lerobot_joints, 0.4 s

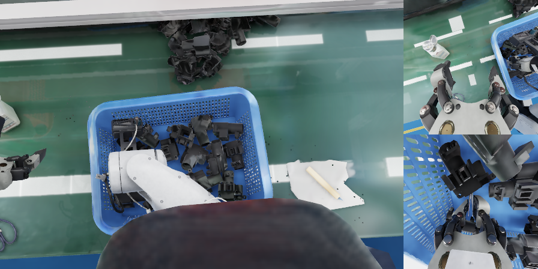R joints -60 -109 41 -67 -81 49 80, 333 158 29, 15 15 -98, 9 -99 -14, 9. L joints 70 19 -42 -129 -3 11 -7, 363 363 216, 64 -18 -75, -27 -96 0, 82. Camera 178 8 1004, 24 -1 -97, -5 -100 0
{"right_j1.pos": -60.0, "right_j2.pos": -108.9, "right_j3.pos": 40.5, "right_j4.pos": -67.0, "right_j5.pos": -81.1, "right_j6.pos": 48.5, "right_j7.pos": 80.2, "right_grip.pos": 8, "left_j1.pos": 69.5, "left_j2.pos": 19.1, "left_j3.pos": -42.0, "left_j4.pos": -129.3, "left_j5.pos": -3.1, "left_j6.pos": 10.8, "left_j7.pos": -7.0, "left_grip.pos": 68}

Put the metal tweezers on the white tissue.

{"right_j1.pos": -62.2, "right_j2.pos": -99.5, "right_j3.pos": 38.2, "right_j4.pos": -84.7, "right_j5.pos": -81.7, "right_j6.pos": 44.3, "right_j7.pos": 86.9, "right_grip.pos": 0, "left_j1.pos": 69.5, "left_j2.pos": 19.1, "left_j3.pos": -42.0, "left_j4.pos": -129.3, "left_j5.pos": -3.1, "left_j6.pos": 10.8, "left_j7.pos": -7.0, "left_grip.pos": 69}
